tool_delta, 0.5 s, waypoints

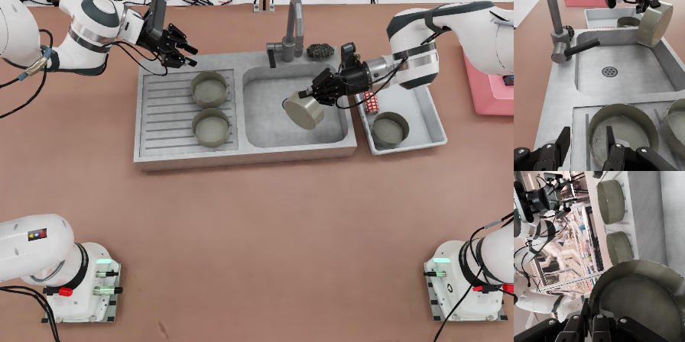R 123 824 545, -96 19 -21, 22 96 -15, 8. L -198 845 696, 77 64 -1, -1 0 -100, 43. Camera 1037, -1 93 36, 100 1 0

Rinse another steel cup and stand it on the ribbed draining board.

R474512521474491454492 L500500500
